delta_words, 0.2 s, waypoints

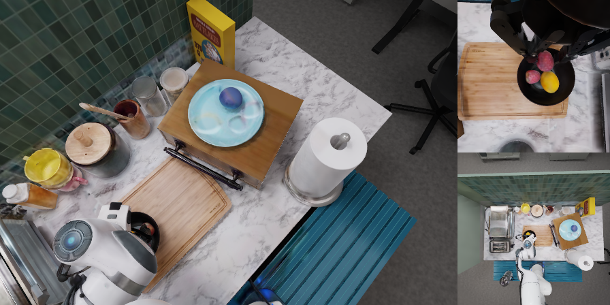R -274 846 10, -1 100 -2, -70 -2 -72, 48. Camera 938, -1 94 35, 100 1 0

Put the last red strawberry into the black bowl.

R left 2 down 11 away 1 tipaway 1 cw 1 tipright 1 close 41
